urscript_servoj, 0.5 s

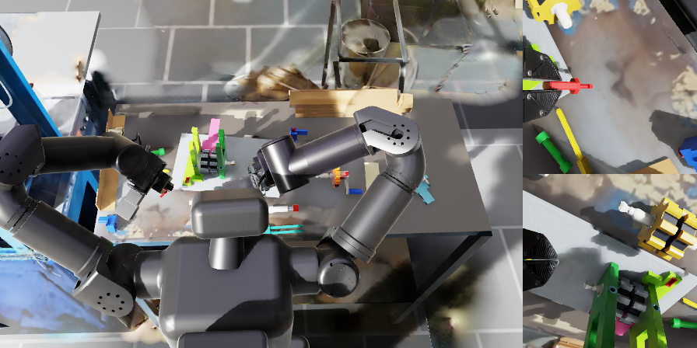R joints 47 -144 -62 -146 -74 59 -7, 387 -53 117, 53 23 -82, 75 32 58, 0. L joints -158 45 -154 -136 -39 -33 -38, 367 211 99, 39 -1 -92, 52 83 21, 10. Camera -323 -65 1276, 52 -1 -85, -2 -100 0
servoj([0.8118, -2.5173, -1.0886, -2.5434, -1.2935, 1.0353, -0.1166]) # right
rq_move(255) # right
servoj([-2.7609, 0.7903, -2.6941, -2.3820, -0.6792, -0.5826, -0.6558]) # left
rq_move(231) # left

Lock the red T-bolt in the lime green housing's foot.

servoj([-2.6913, 0.9960, -2.7052, -2.5550, -0.7350, -0.1787, -0.8923]) # left
rq_move(255) # left
